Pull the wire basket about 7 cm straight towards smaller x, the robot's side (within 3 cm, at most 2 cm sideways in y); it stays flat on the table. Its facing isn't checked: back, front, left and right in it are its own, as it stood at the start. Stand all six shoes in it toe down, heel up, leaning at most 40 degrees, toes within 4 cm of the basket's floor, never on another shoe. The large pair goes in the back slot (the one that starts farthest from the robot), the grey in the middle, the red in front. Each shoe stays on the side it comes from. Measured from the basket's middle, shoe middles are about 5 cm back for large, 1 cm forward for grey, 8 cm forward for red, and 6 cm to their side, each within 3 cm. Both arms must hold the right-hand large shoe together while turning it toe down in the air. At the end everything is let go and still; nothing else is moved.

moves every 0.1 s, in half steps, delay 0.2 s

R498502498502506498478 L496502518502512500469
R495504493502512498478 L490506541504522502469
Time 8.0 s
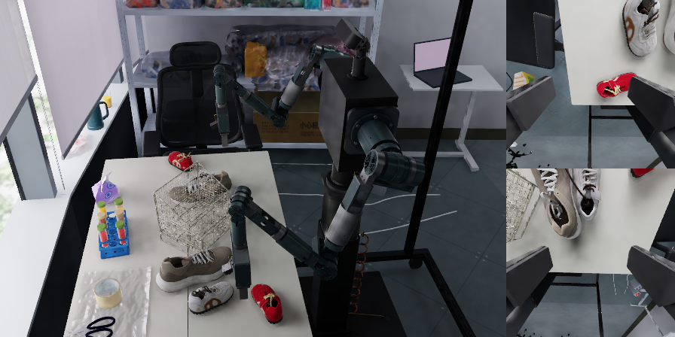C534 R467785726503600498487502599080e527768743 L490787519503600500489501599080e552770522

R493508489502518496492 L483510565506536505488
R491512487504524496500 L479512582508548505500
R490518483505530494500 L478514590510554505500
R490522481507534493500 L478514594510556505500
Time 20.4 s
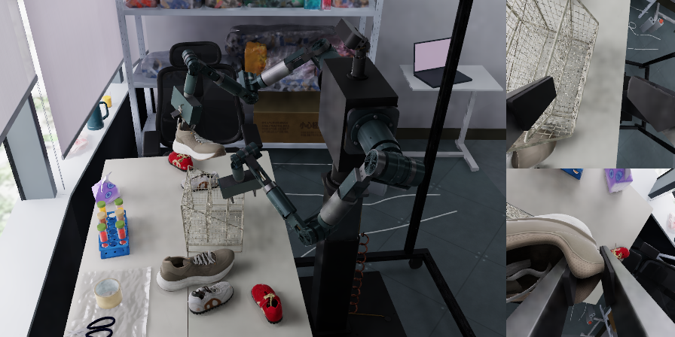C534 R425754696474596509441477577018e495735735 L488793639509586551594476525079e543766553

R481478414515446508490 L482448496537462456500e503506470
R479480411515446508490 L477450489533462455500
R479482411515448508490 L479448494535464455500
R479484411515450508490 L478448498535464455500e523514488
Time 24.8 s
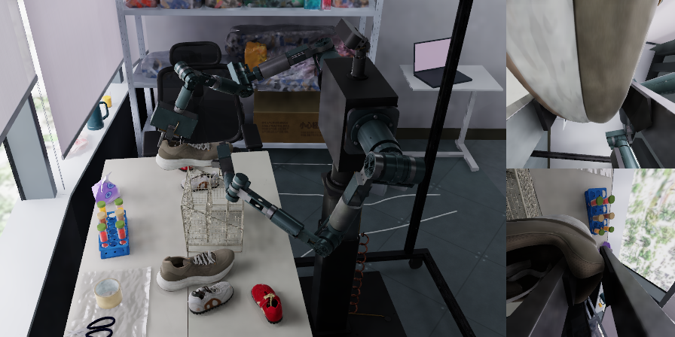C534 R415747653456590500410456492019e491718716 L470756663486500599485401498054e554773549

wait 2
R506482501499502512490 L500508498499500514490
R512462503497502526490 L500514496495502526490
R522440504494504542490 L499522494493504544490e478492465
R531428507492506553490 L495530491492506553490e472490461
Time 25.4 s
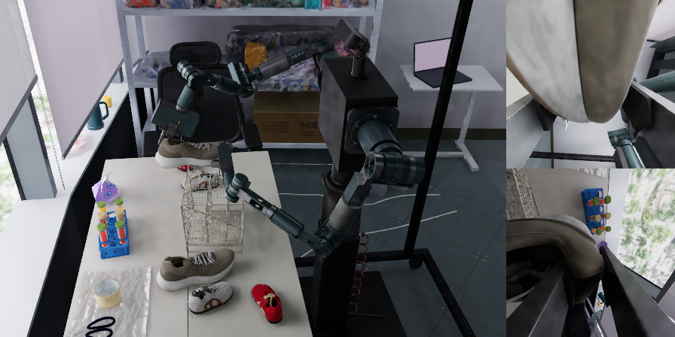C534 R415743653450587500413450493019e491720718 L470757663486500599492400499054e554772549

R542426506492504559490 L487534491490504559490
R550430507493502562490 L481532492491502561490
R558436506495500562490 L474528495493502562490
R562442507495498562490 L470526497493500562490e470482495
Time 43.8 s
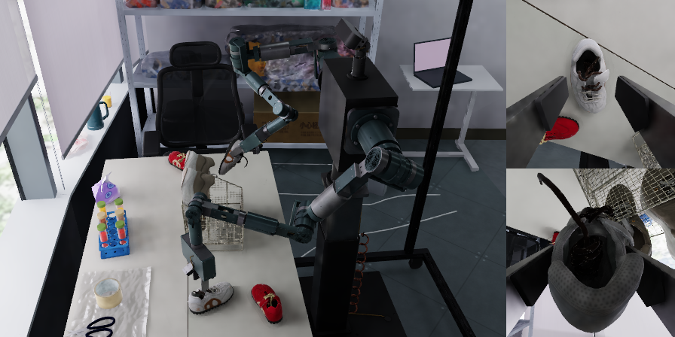C534 R481768675428567518464486408066e486697729 L454817549504600499444503583051e537760551

R470508426513460495490 L496500496
R477506447508472497490 Le501504468
R486504464506482499490 Le502506462
R494502483502490498490 L501500494
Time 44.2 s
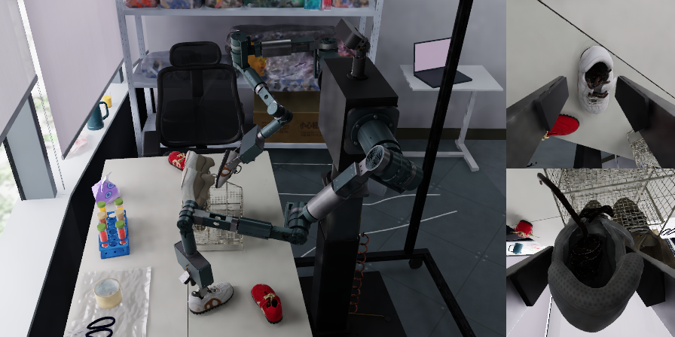C534 R475769659429570502495498400065e486692727 L454818546508600505440501580051e532757545

R496500496
hold
hold
hold
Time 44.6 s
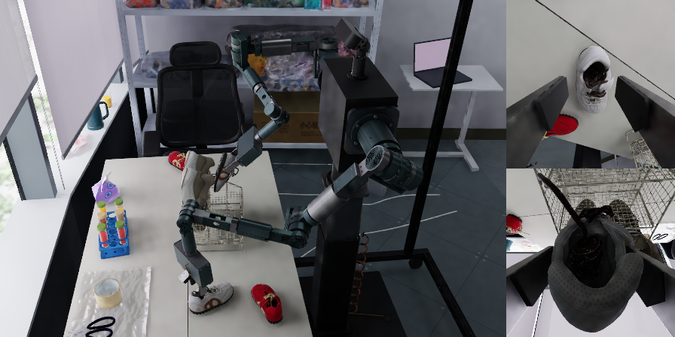C534 R474770656429571499500499400065e486691727 L453818546508600505440501580051e532757542

hold
hold
hold
hold
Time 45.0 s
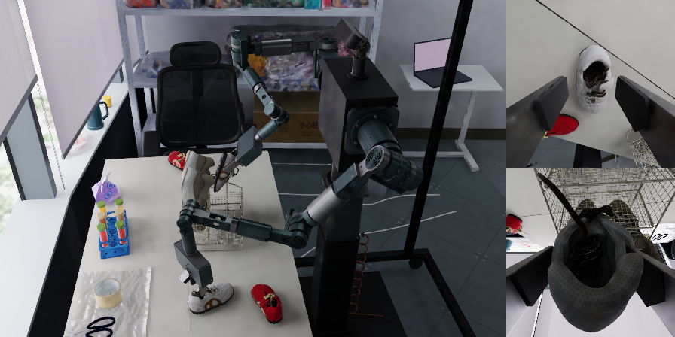C534 R474770656429571499500499400065e486691727 L453818546508600505440501580051e532758542

R503502508500496502490 L502504504491502513528
R508504517499492506490 L501506508483504526528
R496530516496494504490 L505538509488502517509
R485556510494498499490 L504562504e520516468
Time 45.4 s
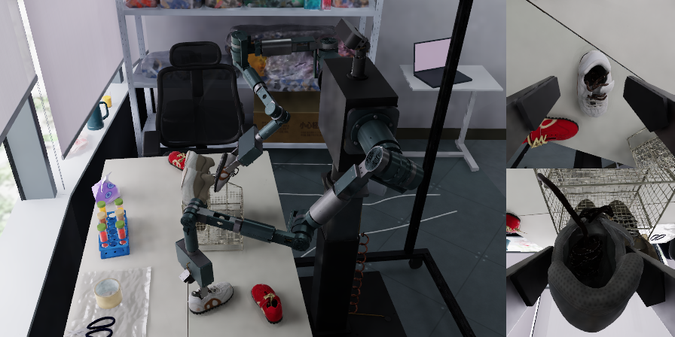C534 R474770657428569497504499400065e486691728 L453818546498600498441501581079e536761541

R478564514493500493490 L502560498e504506460
R477562512493500489490 L499554488
R474556513494502485490 L498548496
R475554509494500481490 L500542498
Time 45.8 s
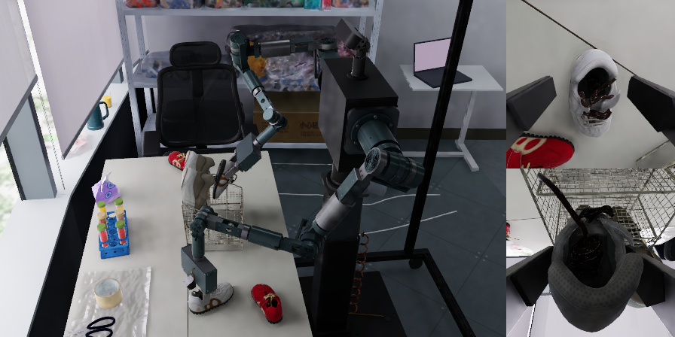C534 R471780658430571492506494400065e486695733 L453829546496600496441501581079e540764538

R477546510496500485490 L500522500e498498480
R481540510495500489490 L500506500e497498475
R485536506497500488490 L500502496
R485534506499500486490
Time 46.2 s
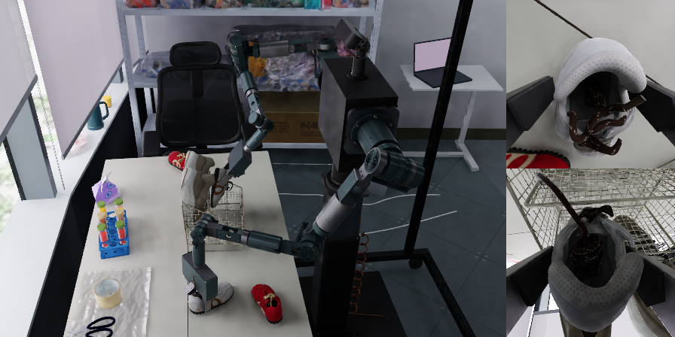C534 R467791660438578488505489401065e486698742 L453836547497600497441501581079e540764536

R488530503499498486490
R487526505499500486490
R492514503501500492490 Le500498484
R496504502 Le500498484
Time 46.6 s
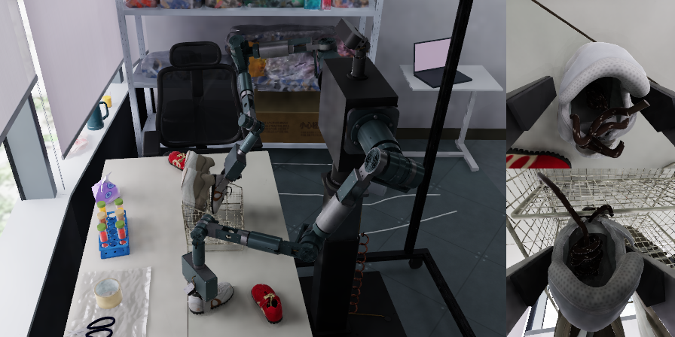C534 R464799661448585487505488401065e487700746 L453836547496600496441501581079e540764535

L498498496
hold
hold
hold
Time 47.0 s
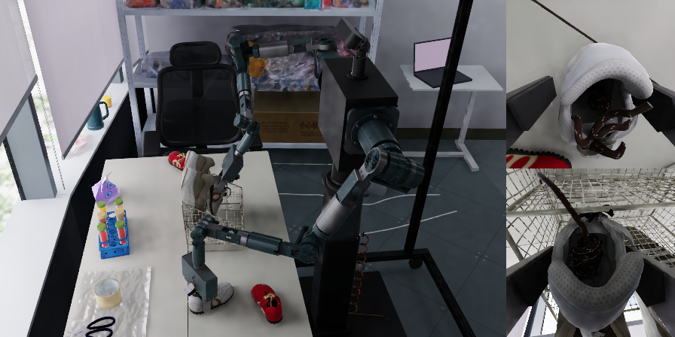C534 R463799661449585487505488401065e487701746 L453836546496600496441501580079e540764533

hold
hold
hold
hold
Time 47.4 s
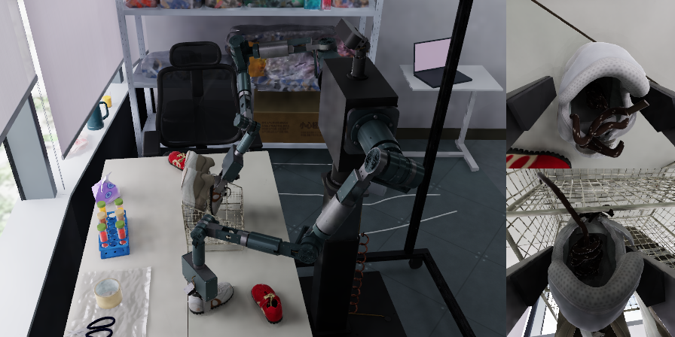C534 R463799661449585487505488401065e487701746 L453836547496600496441501581079e540764533

R500500500500500500516 L500500500500500500460
R500500500500500500516 L500500500500500500460
R500500500500500502510 L500500500500502500460
L500500500500500500460
L500500500500500500460
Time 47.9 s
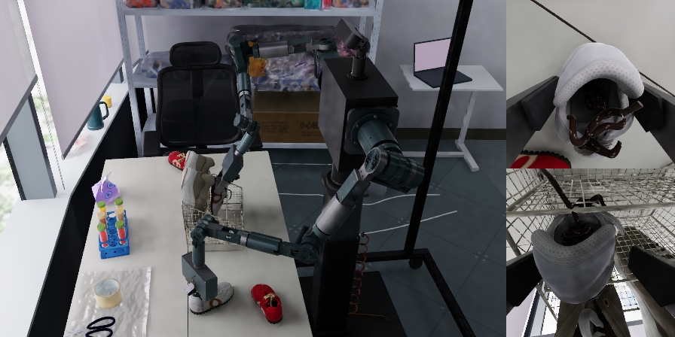C534 R463799661448585487505488401082e487701746 L453836547496600496441501581065e540764533

hold
R510478503
R521458506
R531438509498502500500 L500482500
R537426512 L500466500
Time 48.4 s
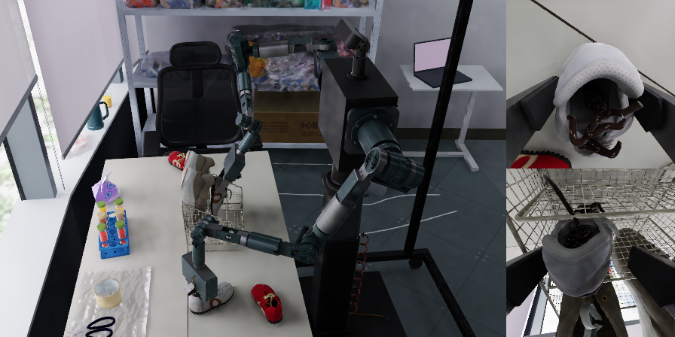C534 R465797661449585487505488401081e487699747 L453836547496600496441501581065e540764533

R541428529492524497500 L500444502
R545438545484544496500 L500430502500500504490e496496481
R540466557480554496500 L501422514494504515490e516510482
R529490563480560496500 L506422523489506523490
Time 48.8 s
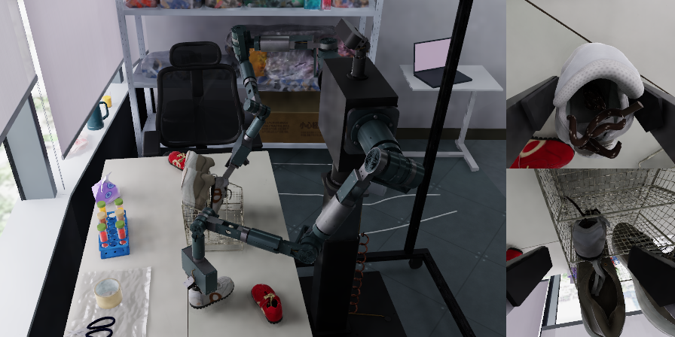C534 R473783667449585491492484402081e487693751 L453827547496600496441501581065e540764532

R515516566480560498500 L510432541491508529490
R505532565480560502500 L507438547490510535490
R493542568477560504500 L509448551488512541490
R485544565475558505500 L510456553485512543490
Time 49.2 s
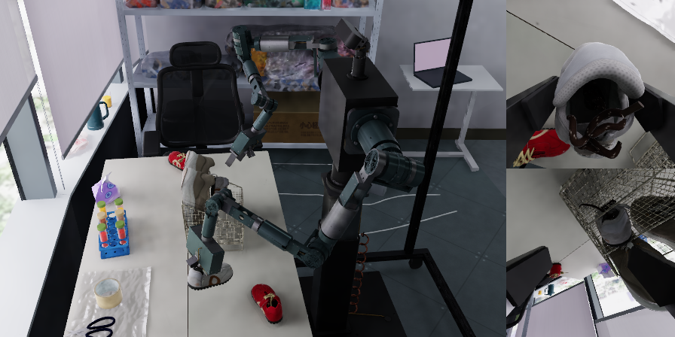C534 R478782682447585502445468422081e490698759 L454809554473596489446494584065e547769530

R477540562475558509500 L516464556486514541490
R472538559474558513500 L518464556486516541490
R464532554470558515500 L522464555486516541490
R458526550466556516500 L527466553486518541490
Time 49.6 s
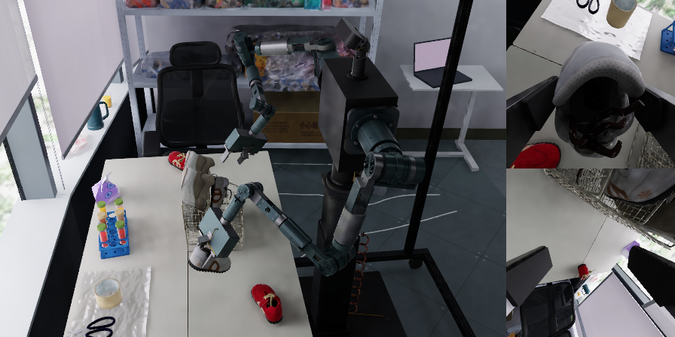C534 R473791694444582509422451460081e494707768 L455799565443580483457488590065e558774528

R454524549464554518500 L527464551486518541490
R454524549466554520500 L525462551486518541490e565520497
R455524547467552525500e522528522 L523462553488520541490e572520504
R455526545467552527500e521532514 L523466553490518539490
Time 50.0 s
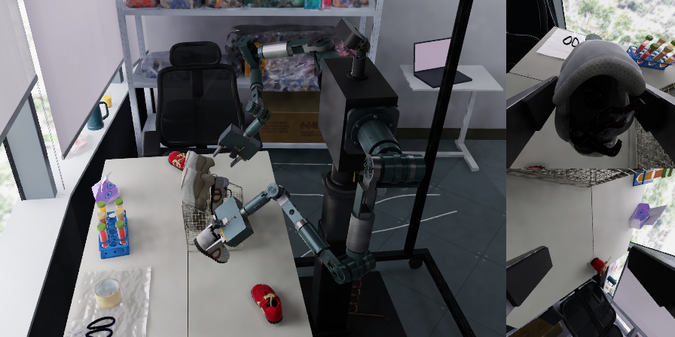C534 R465795704438577513422437502081e499714775 L459791575421559484472487595065e567777524

R455530545469552527500 L523466551488520539490
R457534546469554527500 L525466551488524539490e554506482
R459534546471554525500 L533468548488526537490e564506483
R459534546471554523500 L540472544488524535490
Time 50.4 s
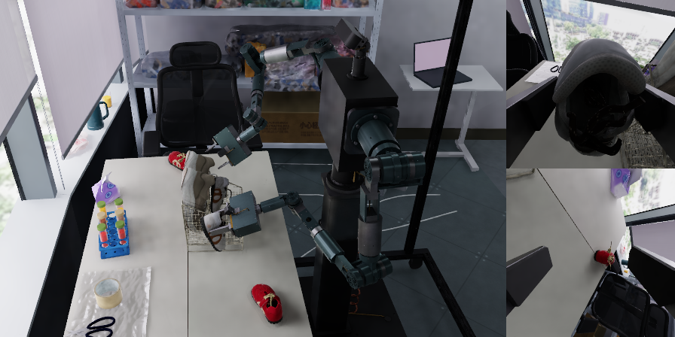C534 R454800713429567521447429547081e504722778 L463781586405530495491489599065e578779521

R459532546469554525500 L543468545488528533490
R459530546469554527500 L547466545489530529490e533492459
R459528544469552529500 L545466549491528529490e535494476
R459526544469552531500 L545470553495526526490
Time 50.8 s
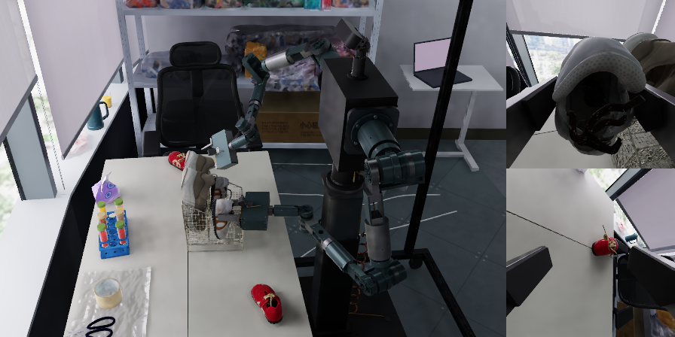C534 R443807725429559538492439579081e508733776 L472772598401501517517499599065e585778513

R459524544468552533500 L531474566499526526490
R459524542470552535500 L520478577501524526490e475502509
R461526542472550537500e520554462 L505488583503520525490e470510539
R463528542472550537500e521552456 L495498586508516523490
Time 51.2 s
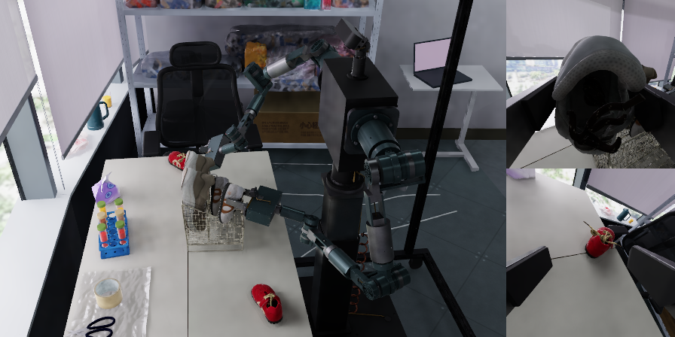C534 R435811733432553550532460586081e511741771 L479767610407484533533504594065e585777511

R469532541475548531500 L488502577508512521490
R468528537477546528500 L485504567508508519490
R477520526482534520500 L487504547505504513490e488508555
R484512514489522513500 L492500533503504508490e511510547
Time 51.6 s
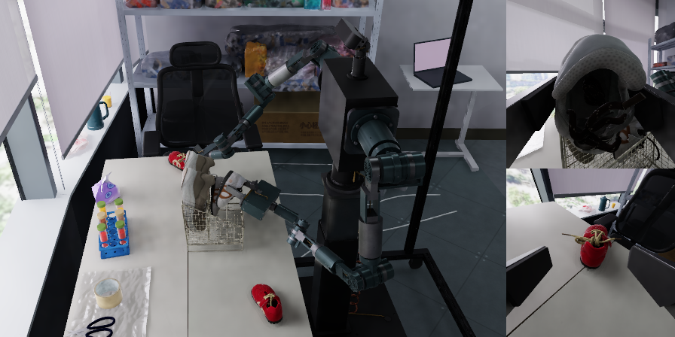C534 R427817743440547564569489572081e513749763 L478767626415468542542506591065e576779519

R493506507495512508500 L495502513
L498502504
hold
hold
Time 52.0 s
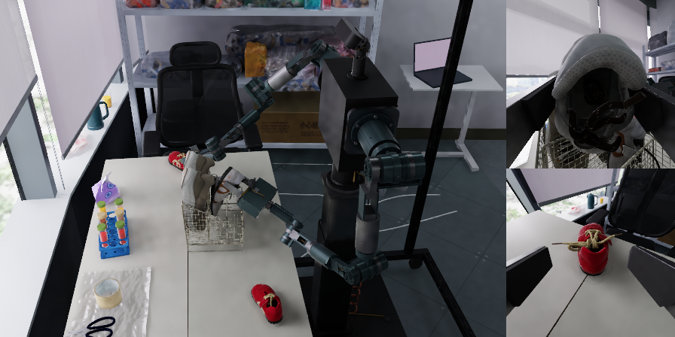C534 R425820746446547569579500562081e513752757 L477768633418463543544506590065e575780527

hold
R497520510500498500500 L492518501502490498490
R494538519502496498500 L486538501506482497490
R491544529 L482550502507480495490
R484542533502498500500 L477552504507478495490e527506587
R480536532 L475550503507476491490e530502592
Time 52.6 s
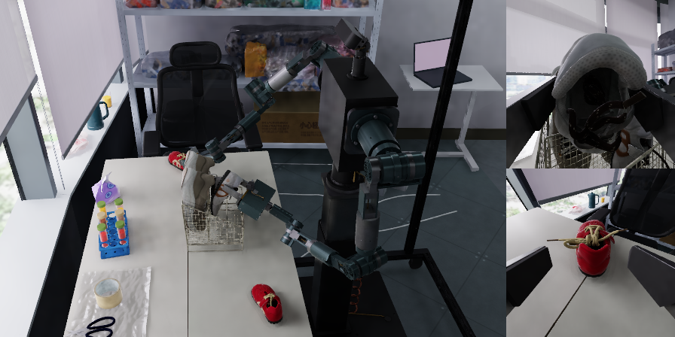C534 R423826749444547569578500563081e514753756 L474774632413463533534503594065e577781537

R478530532 L474550499510476483490
R479524530 L474546499508480481490
R479520526 L476544501506480481490
R488512515 L480540502506482485490
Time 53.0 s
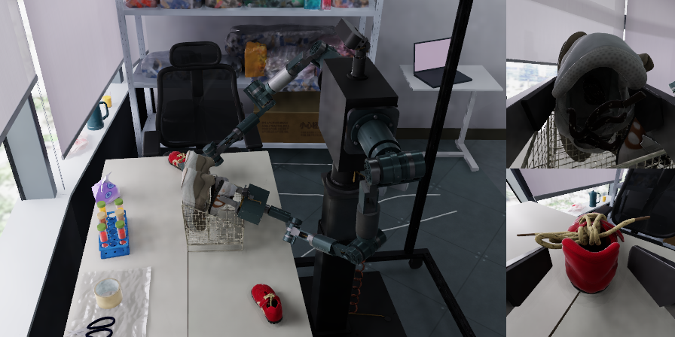C534 R419832755444547568577499564081e514753755 L469783632407469518520496598065e580781551

R498502502 L484536500505484488490
L484534500503490488490e479490524
L484532502501494486490e479494510
L486526502501498488490
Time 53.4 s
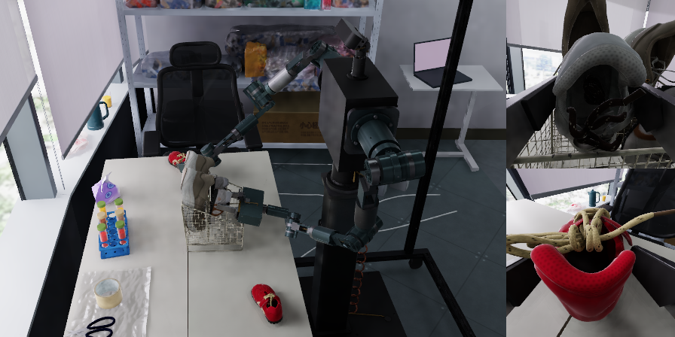C534 R417834758444547569577499564081e513753753 L465793632402480504506490599065e580779562

L488528499501500486490
L494514499501500492490
hold
hold
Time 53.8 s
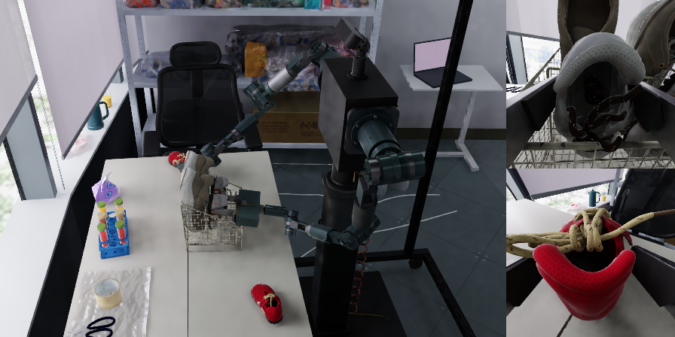C534 R417834758444547569577499564081e513753753 L463797632401488503504490599065e578778563

hold
hold
R500500500500500500460 L500500500500500500515
R500500500500500500460 L500500500500500500515
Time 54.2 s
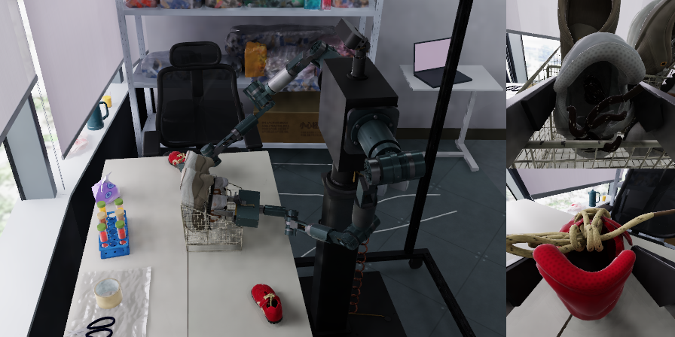C534 R417834758444547569577499564081e513753753 L462798632401488503504490599065e579778563

R500500500500500500460 L500500500500500500510
R500500500500500500460
R500500500500500500460
hold
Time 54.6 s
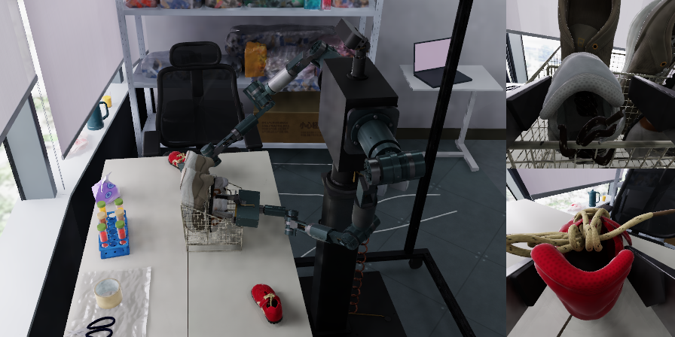C534 R417834758444546569577499564065e513753753 L462798632401488503504489599080e579778563

L512478497
L523456494
R500478502 L534438487502502498500
R500456500 L540428480e553514459
R502430498498498498490 L530438449517512488500e558516426
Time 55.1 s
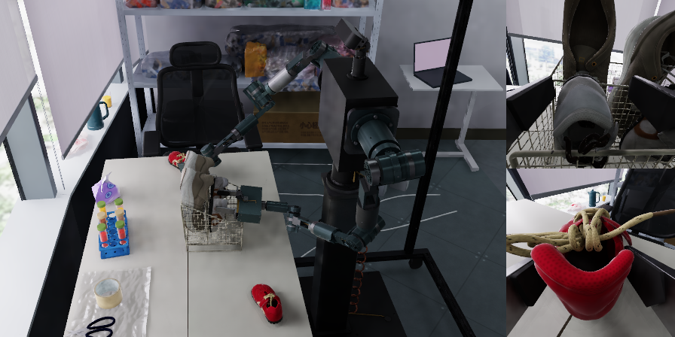C534 R417834758444547569577499563065e513753754 L465790631401488503504489599080e584779560

R507414495498498496490 L514450423532522479500
R526412479495492487490 L512474403539514472500
R546420461490488479490 L512498403540508466500
R557432452488486477490 L509532414540498462500
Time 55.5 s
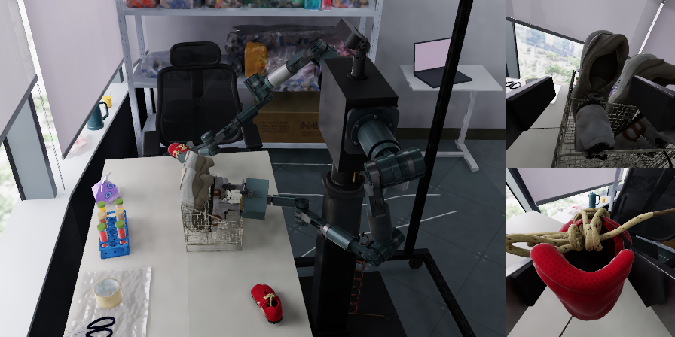C534 R421817755445552566576497565065e513747765 L470778617401502512511468594080e599782547

R562444446487484474490e510482541 L504554422539488458500
R565454441485484472490e511488531 L499570434537482456500e514498503
R568462443485484470490 L494570441537478458500e486502497
R571464441487482470490 L490566447535480457500
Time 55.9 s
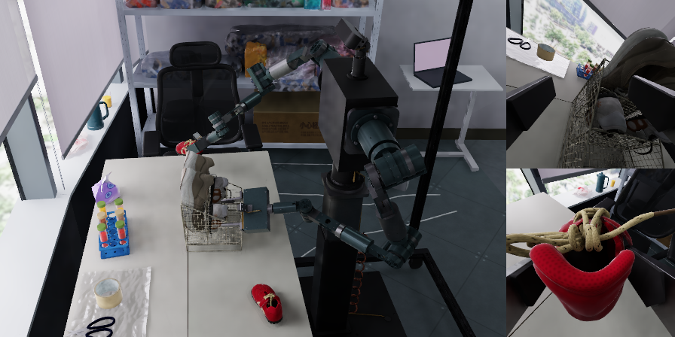C534 R434805743451568554567489574065e514742775 L471789600405529510490441580080e609781544

R570462443487484472490 L488562444535480455500
R571462441485484472490 L488556442533478453500
R571460441487484470490 L488550442534480449500e426508480
R569460439487484472490 L496538441538482450500e422506461
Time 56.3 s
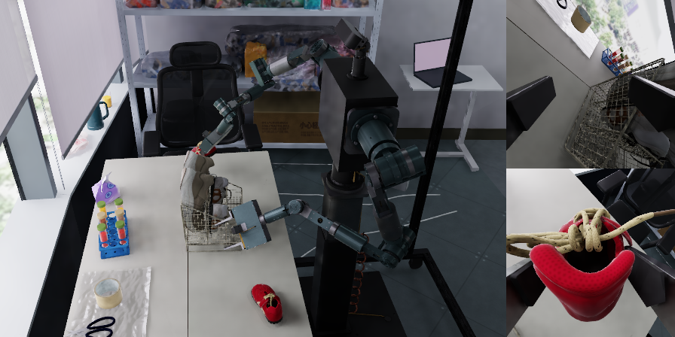C534 R449799732461582542555484582065e513739778 L470803590417555507460432562080e604781545

R567460435485482472490 L505528432535482451500
R567462435483482472490 L521524432537480454500
R565462435483484472490 L532518429539480456500
R567462435485484472490 L544514426539482458500e475496455
